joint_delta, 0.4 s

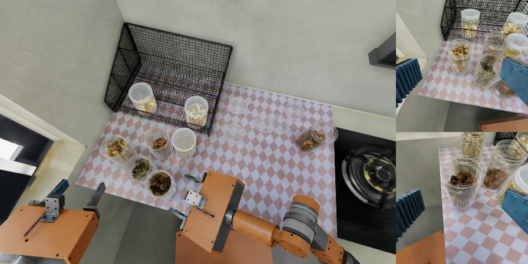R joints 134 -104 -132 -72 35 64 -17, 444 199 169, 33 69 -64, 90 -43 1, 88. L joints -78 -72 94 -144 -8 74 -14, 458 445 232, 82 -8 -57, -10 -100 1, 87. Camera 406 163 704, 39 -2 -92, -2 -100 1

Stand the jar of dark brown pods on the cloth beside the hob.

R501485494533492478496500 L500500500500500500500501
